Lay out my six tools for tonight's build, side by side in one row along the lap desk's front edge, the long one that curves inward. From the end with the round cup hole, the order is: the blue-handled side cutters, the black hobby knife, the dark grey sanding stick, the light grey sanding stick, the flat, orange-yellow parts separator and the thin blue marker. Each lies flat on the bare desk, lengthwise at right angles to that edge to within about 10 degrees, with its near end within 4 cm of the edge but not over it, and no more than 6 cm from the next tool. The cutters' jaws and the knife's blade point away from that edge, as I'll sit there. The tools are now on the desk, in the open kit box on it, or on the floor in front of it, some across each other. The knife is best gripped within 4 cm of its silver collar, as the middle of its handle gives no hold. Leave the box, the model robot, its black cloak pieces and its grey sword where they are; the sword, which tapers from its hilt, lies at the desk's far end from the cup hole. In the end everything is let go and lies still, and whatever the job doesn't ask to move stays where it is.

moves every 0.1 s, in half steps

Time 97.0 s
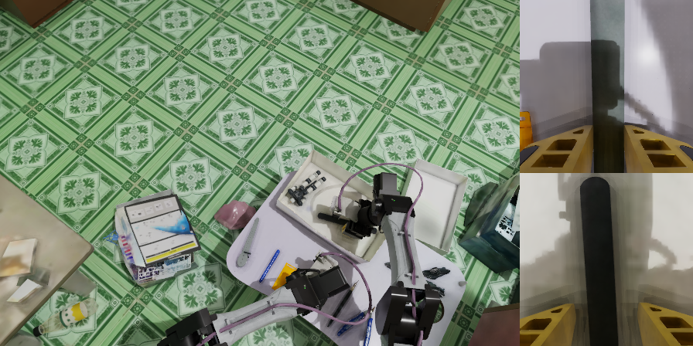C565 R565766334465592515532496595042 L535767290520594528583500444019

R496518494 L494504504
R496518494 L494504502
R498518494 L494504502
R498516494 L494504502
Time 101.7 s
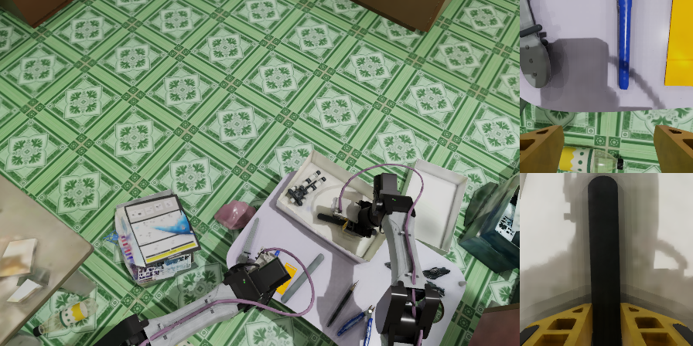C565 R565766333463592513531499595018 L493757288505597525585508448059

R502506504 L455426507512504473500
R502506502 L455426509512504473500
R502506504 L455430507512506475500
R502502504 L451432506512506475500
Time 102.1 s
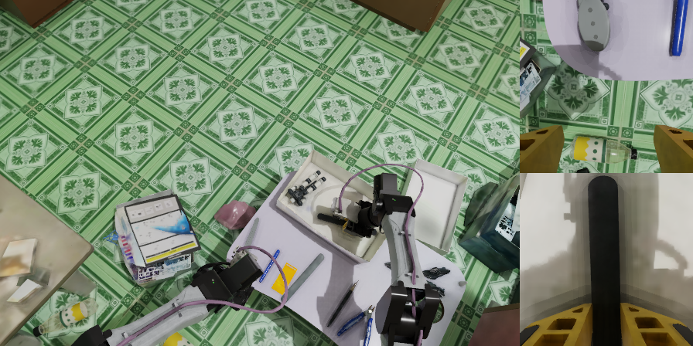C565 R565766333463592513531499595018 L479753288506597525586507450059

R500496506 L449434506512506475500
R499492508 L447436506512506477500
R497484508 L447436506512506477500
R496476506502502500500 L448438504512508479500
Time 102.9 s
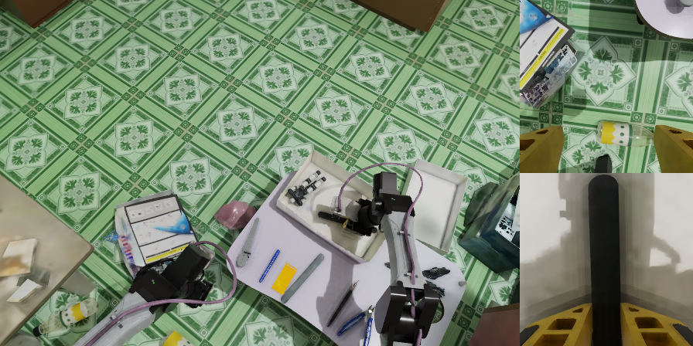C565 R565766334465593515531497595018 L455745289509596526588505452059

R486428499508506499500 L442448498511506483500
R486430499508506501500 L464448501513508485500
R488410497512506501500 L468450500513510485500
R490392497514506501500 L462454497511512485500
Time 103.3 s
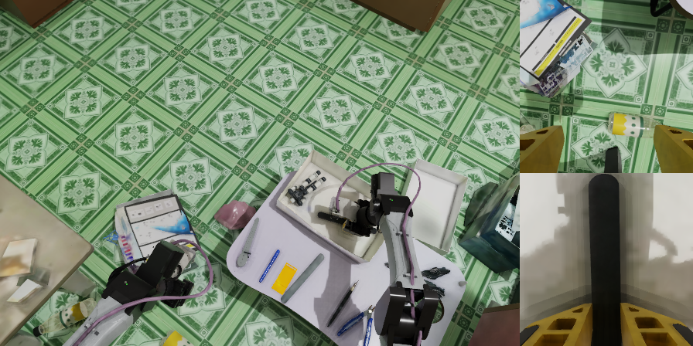C565 R565765333468594514532496595018 L444742289509596525588504454059

R492374497518508501500 L444450498513508485500
R490380503518506503500 L464454499515508485500
R492378499518506503500 L468454498515512487500
R492380495516506503500 L462456497513514487500
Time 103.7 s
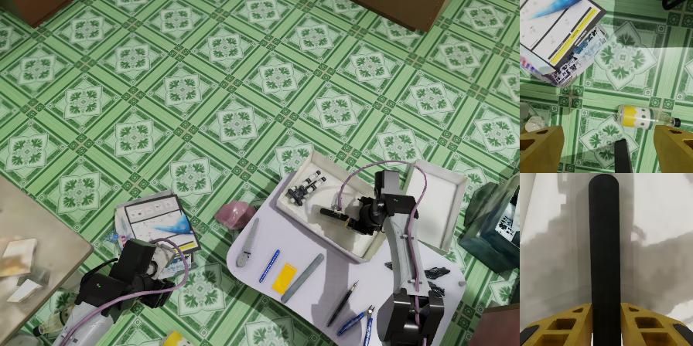C565 R565757333470593519533491594018 L434739288509596525589503455059

R495378492514506503500 L448452498513510487500
R493384491514506505500 L464452501517510487500
R492398493512506505500 L480452502519514487500
R492410495512504507500 L487452507521514488500
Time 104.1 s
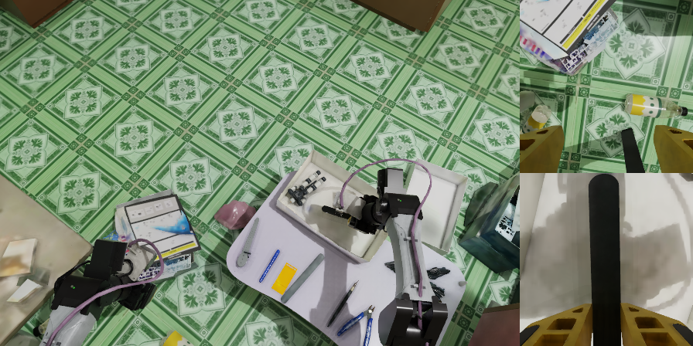C565 R566752333471593521534489594018 L424738286510597522590501456059

R492418495512504507500 L485450511521512488500
R490420495512504507500 L489448515523512490500
R492420497512504507500 L497448518525512490500
R490420497512504507500 L503450518525512490500
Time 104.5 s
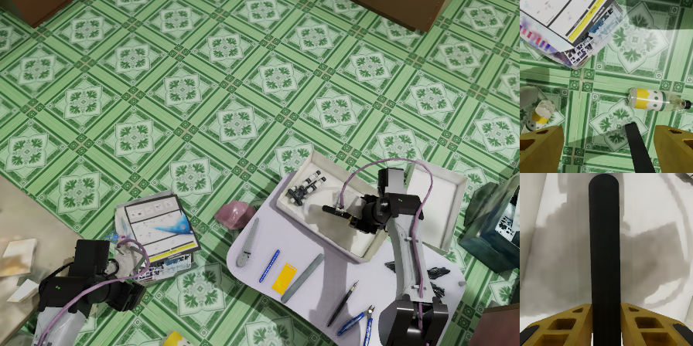C565 R566750333471593522534489593018 L418737285511597520589499455059

R490428495510502507500 L503452518525510490500
R492444497508502507500 L502450520525508490500
R494466500506500504500 L502450522527508490500
R496490502 L502450522527508492500
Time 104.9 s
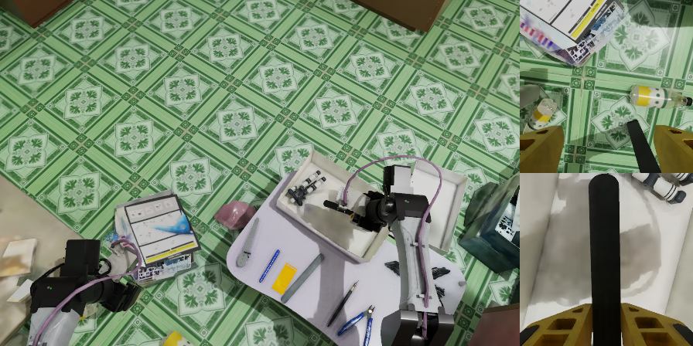C565 R565741332469591527535485592018 L416736284512597520589499455059

R498504500 L508454521527508492500
R500506500 L514454521527508492500
R500506502 L518456523527506492500
R500506502 L518456523527506492500
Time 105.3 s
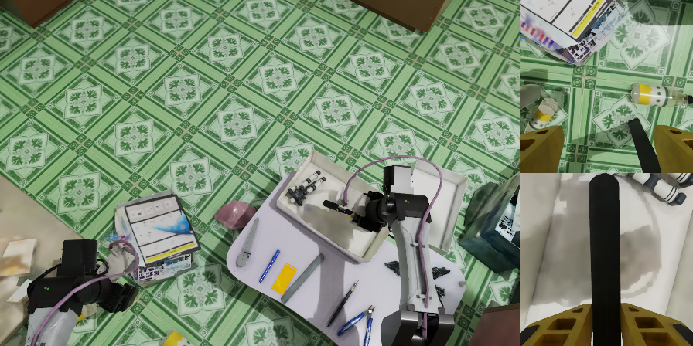C565 R565741332469591526535485592018 L415736284512597520589499454059

R502506502 L516456523527506492500
R502506502 L516456523527506492500
R502506502 L514460523525504492500
R500506502 L511474519516504495500
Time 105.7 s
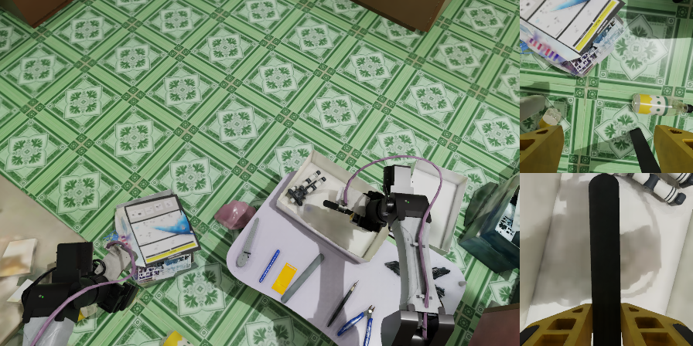C565 R565741332469591526535485592018 L416731286515595528588500453059

R500506502 L507490513508502497500
R500506502 L503498508
R502506502
R500506500
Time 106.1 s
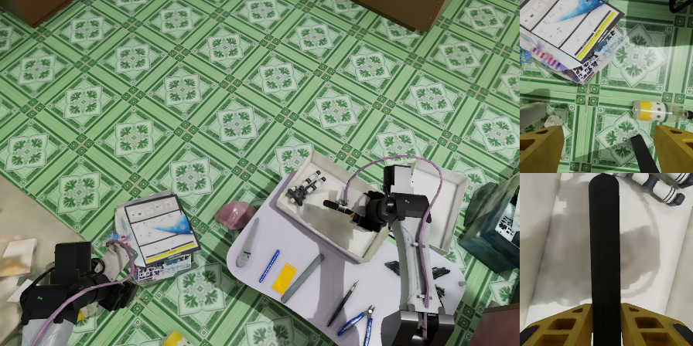C565 R565741332469591527535485592018 L417730287516594531588500452059

R500506500
R500508500
R500508498
R500508498485538513500
R500508498472578524500
R500508498459610535500
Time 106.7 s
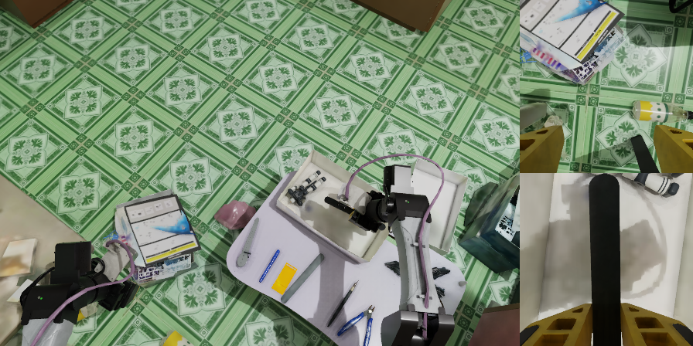C565 R564741332469591527547490588018 L417730287516594531588500452059

R500508498455626541500
R492494473468608530500
R482480448479586518500
R480466446491560507500
